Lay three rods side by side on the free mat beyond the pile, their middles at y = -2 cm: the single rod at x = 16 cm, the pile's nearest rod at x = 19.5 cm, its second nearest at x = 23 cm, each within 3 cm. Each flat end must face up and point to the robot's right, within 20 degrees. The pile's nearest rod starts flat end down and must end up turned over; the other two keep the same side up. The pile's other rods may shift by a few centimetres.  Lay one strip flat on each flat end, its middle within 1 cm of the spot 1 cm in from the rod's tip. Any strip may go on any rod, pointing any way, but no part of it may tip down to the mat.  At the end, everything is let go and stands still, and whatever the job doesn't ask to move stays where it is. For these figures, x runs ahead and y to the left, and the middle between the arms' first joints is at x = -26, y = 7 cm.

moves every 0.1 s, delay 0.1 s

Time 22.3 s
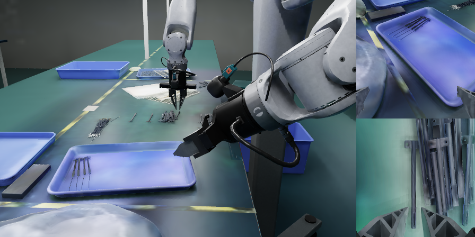C520 R498597537499600500402499518011e515461566 L503562377435560546555496584082e592471381

R502513500
R502508500
R501504500500499499489
R501503500500499499489
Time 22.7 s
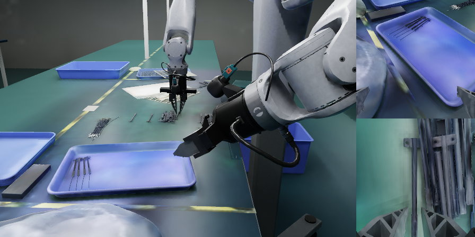C520 R499601537500600500402500518008e513465565 L503562377435560546555496584082e592471381

R501502500
hold
hold
R504500499
R507499499
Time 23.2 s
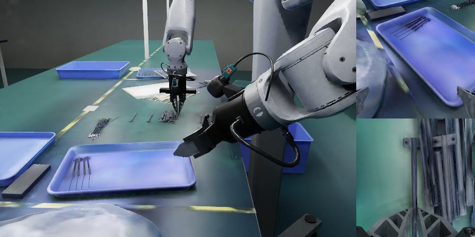C520 R499602537500600500401500517004e513465565 L503562377435560546555496584082e592471381

R506490499
R504481499
R498466500
R498456500
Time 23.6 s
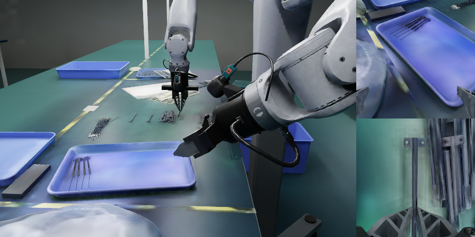C520 R501597537501600500401501517004e515461566 L503562377435560546555496584082e592471381

R496469499
R496487499
R500498499
hold
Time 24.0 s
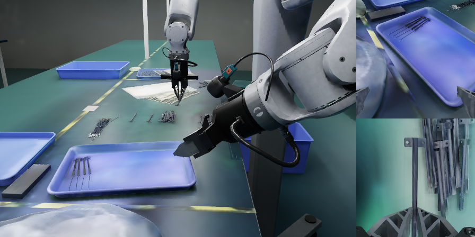C520 R500588537500600500401500517004e519453567 L503562377435560546555496584082e592471381

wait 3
R497500500501500501498e500500500
R491502501501498504498e499502501
R482504502500494508498e499504502
R474506502500492512498e498507504
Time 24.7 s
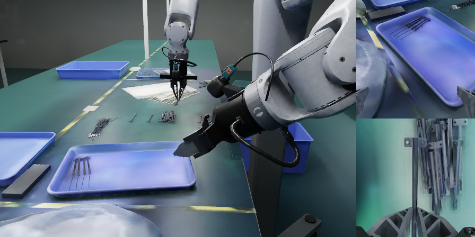C520 R498588537496600500401496514004e519454567 L503562377435560546555496584082e592471381

R467506501499490515498e498509505
R462505497498488518498e497511507
R457502493498486521498e497513507
R457498487497485522498e497515508
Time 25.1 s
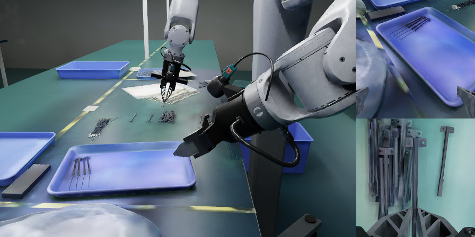C520 R482589536472596496404472498004e518457569 L503562377435560546555496584082e592471381

R457493481495483524498e497516509
R460488475493482525498e498517509
R466484471492482525498e498517509
R473480467490482524498e498518509
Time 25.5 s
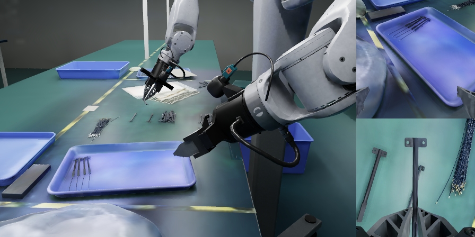C520 R464583527442578478424438479004e517463573 L503562377435560546555496584082e592471381

R482475463488482524498e499518509
R491472462487482523498e500518510
R501471463487481521498e500518509
R509470466486482519498e501517509
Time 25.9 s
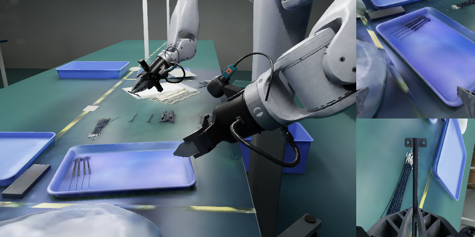C520 R457571511430548448459412475004e517469576 L503562377435560546555496584082e592471381

R516470471486483517498e501516509
R522472475486484515498e502515508
R525474480486485513498e502514507
R526478484488487511498e502513506
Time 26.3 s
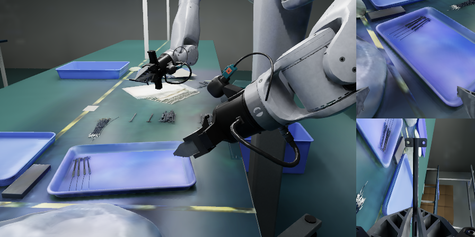C520 R464557498438518424488402487004e517475579 L503562377435560546555496584082e592471381

R524482489490489508498e502511505
R521485492491491506498e501509504
R516490496493493504498e501507503
R510496498496496502498e501505502
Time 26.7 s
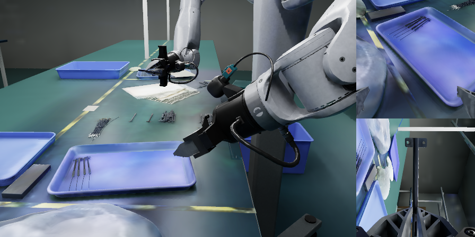C520 R473549493450499414500400501004e518479581 L503562377435560546555496584082e592471381

R504499500e500502501
hold
hold
hold
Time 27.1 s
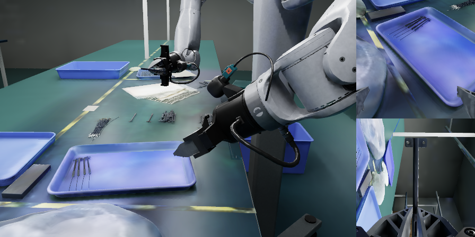C520 R475548493451496413502400503004e518480582 L503562377435560546555496584082e592472381

hold
L498502503501500499500e498502499
L493507513505500497500e491506496
L485514528511501494500e482513493
L480519544517502490500e472520490
L475520558521504487500e463524490
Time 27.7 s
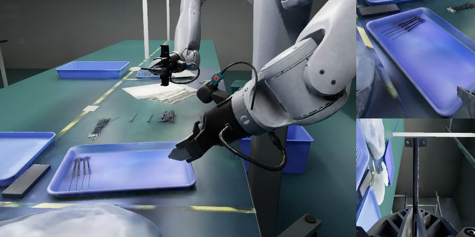C520 R475548493451496413502400503004e518480582 L499566384439560552554484583082e587475379

L473518571524506485500e455526492
L472513581525508482500e447527495
L475505590526510479500e442526500
L479495595526512478500e439524506
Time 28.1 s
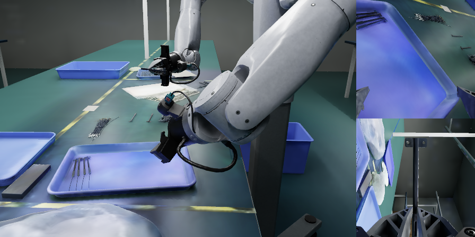C520 R475548493452496413502400503004e518480582 L489572413457550575550444566082e569484377

L485488596526514476500e438521512
L487478592524515476500e436516519
L489471586520515477500e439510524
L494467578517515479500e445506527
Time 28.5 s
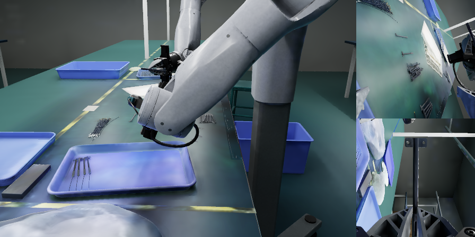C520 R475548493452496413502400503004e518480582 L483567446483531594536413535082e548492380

L497467568515514480500e452502528
L498469558512513482500e459500528
L500474546508511485500e467499525
L500480533505508490500e477497519
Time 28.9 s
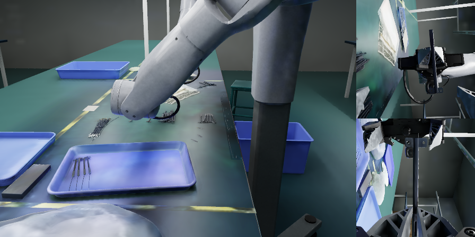C520 R475548493452496413502400503004e518480582 L482552476510509599509401508082e527494392

L500488519503504494500e487498512
L500496508501502498500e494499505
hold
hold
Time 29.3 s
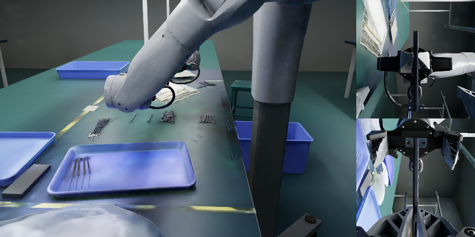C520 R475548493452496413502400503004e518480582 L481548483516504599502400503082e522493396

hold
hold
L500499503500500500460
L500499506500500500460
L500499506500500500461
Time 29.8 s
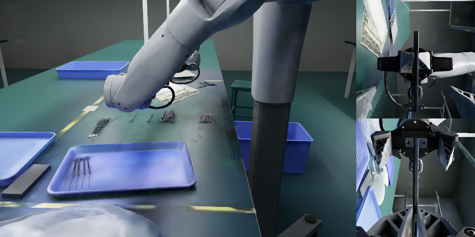C520 R475548493452496413502400503004e518480582 L481548484516504599502400504070e522493396

L500499506500500500480
L500498506501500500492
L500498507
L500499506
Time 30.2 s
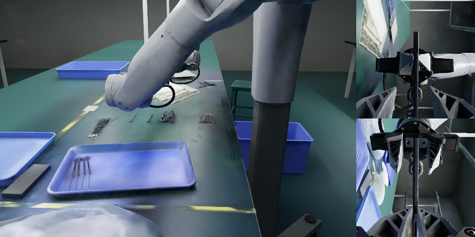C520 R475548493452496413502400503004e518480582 L482548486516504599501400503031e521493397

L501500505
L501500504
L500500505
L500500505
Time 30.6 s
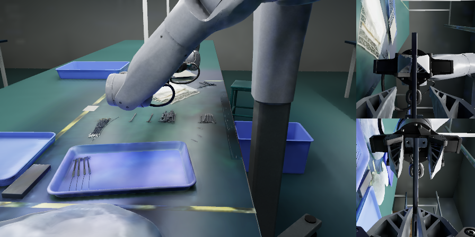C520 R475548493452496413502400503004e518480582 L482548487516503599501400503031e521493397

L501500505e496495503
L501500504500500500485e496495503
L501500504499500500485
L500499504500500500492
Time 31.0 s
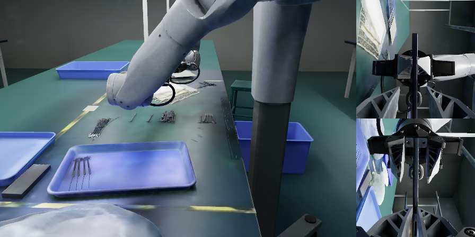C520 R475548493452496413502400503004e518480582 L482548489516504599501400503021e519492399

L501500504
L501500504
L500500503
L501501502500500500484
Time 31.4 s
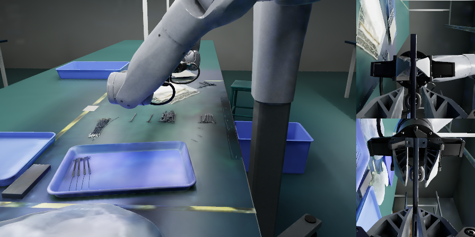C520 R475548493452496413502400503004e518480582 L482548490516503599501400503017e519492399

L500501501500500500484
L500500501500500500494
hold
hold
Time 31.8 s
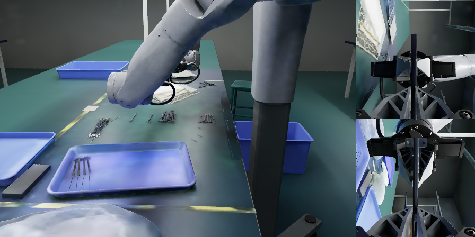C520 R475548493451496413502400503004e518480582 L482548491516504599501400503003e519492399

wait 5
R500500500500500500520
R500500500500500500520
R500500500500500500514
hold
hold
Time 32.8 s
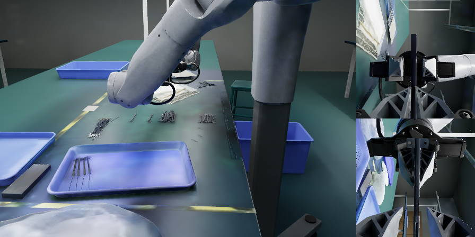C520 R475548493451496413502400503022e518480582 L482548491516503599501400503003e519492399

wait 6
R499502505501499501500e501498501
R496505521505499502500e503492504
R491508544509499503500e507483508
R487507567513499504500e512476512
R486506585516499504500e516471515
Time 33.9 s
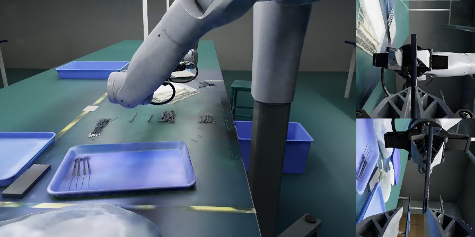C520 R474551504454503411503400495022e520476584 L482548491516503599501400503003e519492399

R489503597518500503500e520469516
R494498604518502501500e523469516
R501493605517503499500e525471516
R507490598516504498500e525474514
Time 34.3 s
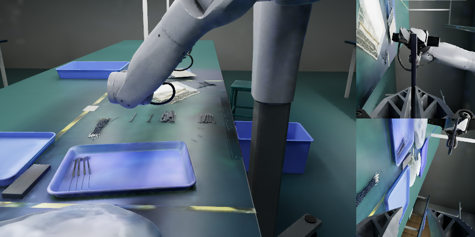C520 R473554542456524414504404472022e527465589 L482548491516503599501400503003e519492399

R510488585513505497500e523479512
R511489565510505497500e518484509
R507491540506503498500e512490505
R502494516e505496503
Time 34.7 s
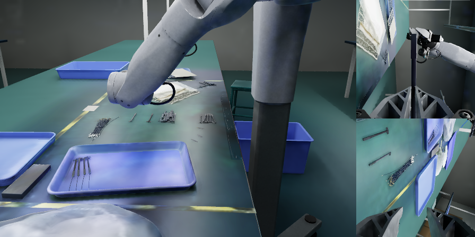C520 R477551570453539421498410456022e534457594 L482548491516503599501400503003e519492399

R498497504
hold
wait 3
L503506503498502502498e498500502
L508521512492508507498e490499511
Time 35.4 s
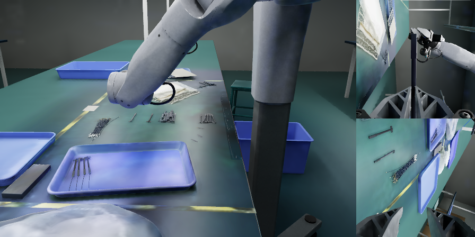C520 R478550574453541422497411455022e536456594 L482548491516504599502400504003e518492400

L515540523484516515498e480498524
L516555529477522523498e473496537
L510564528474527530498e469494548
L499566526474531535498e469494558
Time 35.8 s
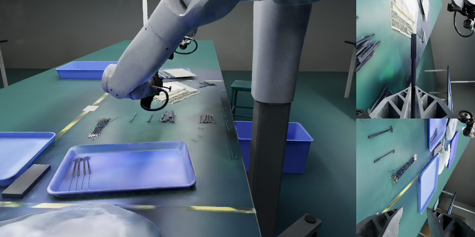C520 R478550574453541422497411455022e536456594 L487567499534535587531408525003e511491410

L484561526475533540498e473493564
L470549529479533543498e479490567
L460534534484533543498e486489566
L456520538487531540498e493490562
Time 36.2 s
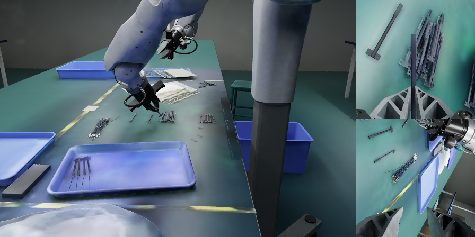C520 R478550574453541422497411455022e536456594 L479591509531581551585453523003e501488434

L460507542492526535498e498491553
L470498538496520527498e501492540
L483496524497512516498e502495524
L492497510499505506498e501498511
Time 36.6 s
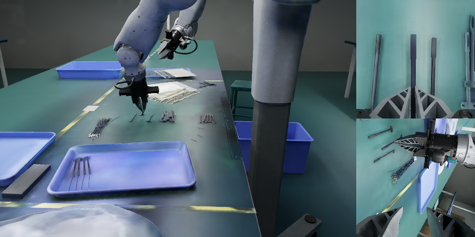C520 R478550574453541422497411455022e536456594 L465595523505594535600497494003e500486453

L497499502
hold
hold
hold
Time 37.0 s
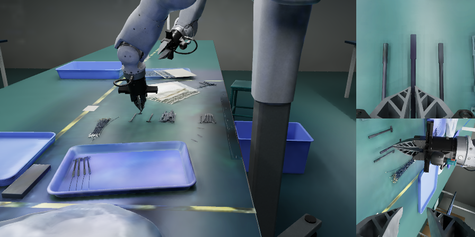C520 R478550574453541422497411455022e536456594 L463594524503594534600500492003e500485455

L500503500
L500508500
L501511500
L502513500
L501512500
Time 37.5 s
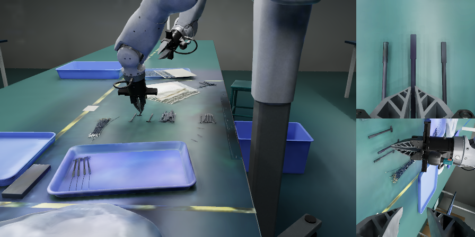C520 R478550574453541422497411455022e536456594 L463597524503594535600500492003e500487456

L501512500
L501510500
L502508499
L501504499499500500514
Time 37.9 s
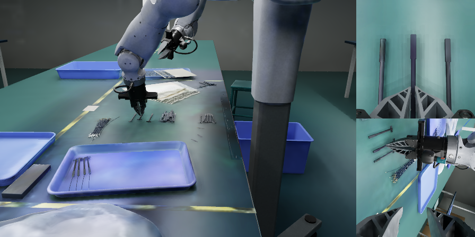C520 R478550574453541422497411455022e536456594 L463600525503594535600500492003e500490457

L501502500499500500510
L501501500500500500506
hold
hold
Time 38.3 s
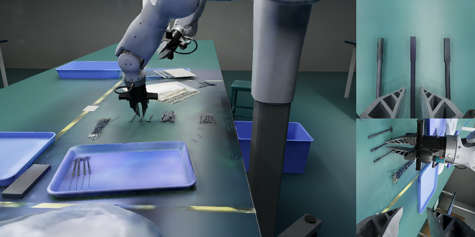C520 R478550574453541422497411455022e536456594 L463601525503594534600500492013e500490457

hold
L500492500
L500483500
L504466492
L510455483
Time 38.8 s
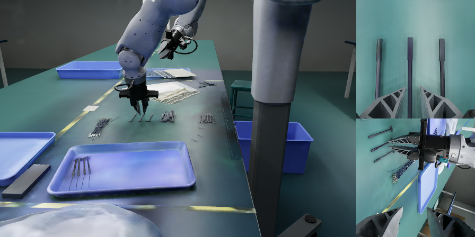C520 R478550574453541422497411455022e536456594 L464597524503594534600499491012e500487456

L506469487
L501487496
L501498500
hold
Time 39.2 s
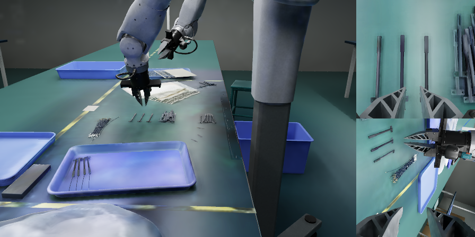C520 R478550574453541422497411455022e536456594 L467588520503594534600500491012e500478449

L499498501
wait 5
L500500498500502501500e500498499
L502498491500509503500e501493495
L504497480500517506500e502486490
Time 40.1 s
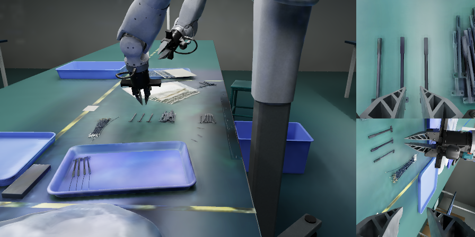C520 R478550574453541422497411455022e536456594 L467587520503594534599501488012e500477448

L510496470499524507500e503480486
L519495461498530506500e505476483
L528494453498533503500e507474480
L536493446497534500500e508473479
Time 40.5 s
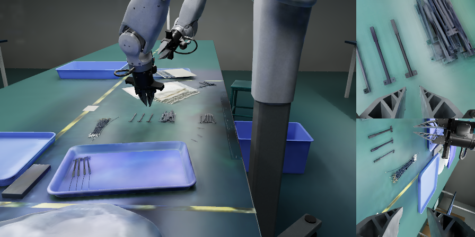C520 R478550574453541422497411455022e536456594 L471586510505594533590510458012e501470444

L542492442496534497500e510474479
L545491442496532495500e511476481
L541492447496527494500e510480483
L533493457497520495500e508485487
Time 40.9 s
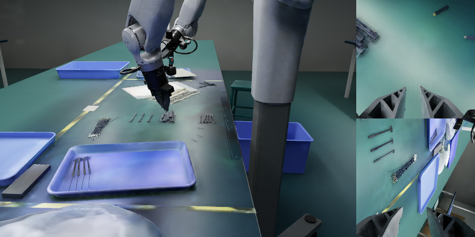C520 R478550574453541422497411455022e536456594 L490582486524595521555504417012e505460436

L521495473498511496500e506490492
L509497487499504498500e503496496
L502499495
L500500498
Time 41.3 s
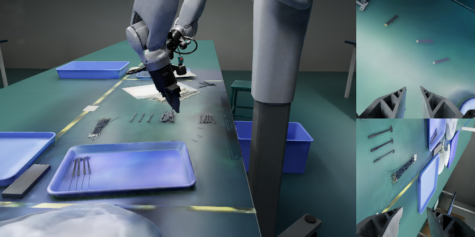C520 R478550574453541422497411455022e536456594 L497580478531594515543501410012e507456433

L500501498
L500501498
L500501498
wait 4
L503504503499505500500e497502508
L511515514498519501500e492509526
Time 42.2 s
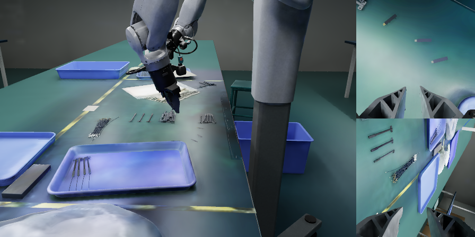C520 R478550574453541422497411455022e536456594 L497581477531594514541500409012e506457435

L523527529497536501500e487519549
L536534545499547500500e488529564
L545535552501549498500e494533567
L548530548502542496500e500531559
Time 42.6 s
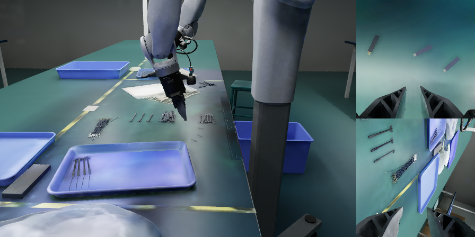C520 R478550574453541422497411455022e536456594 L506591488531595494490497401012e503464451

L537520535502527497500e503522539
L518508517502511499500e502510517
L504501506
L500500501
